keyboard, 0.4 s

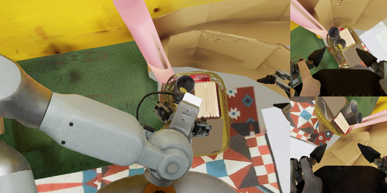R 326 979 223, -52 82 24, -59 -55 60, 91. L 108 983 177, 21 87 45, 90 0 -43, 92. Camera 1111, 0 98 21, 100 0 0

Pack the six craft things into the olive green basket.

L> a2 r9 s2
